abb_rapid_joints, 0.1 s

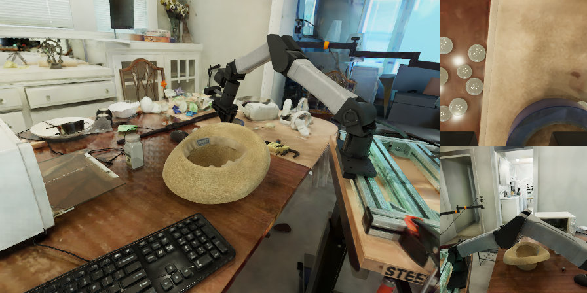R joints -35 157 130 -46 -4 -15, 445 -308 32, 29 -11 -95, -32 -95 1, 15. Camera 169 671 389, 27 -87 -41, -95 -32 5
MoveAbsJ [-34.9,156.7,130.4,-46.4,-4.3,-15.4], vmax, fine, tool0;
g_MoveTo 15.1;

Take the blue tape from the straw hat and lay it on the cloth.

MoveAbsJ [-33.1,148.0,121.0,-40.6,-1.2,-14.7], vmax, fine, tool0;
g_MoveTo 0.0;
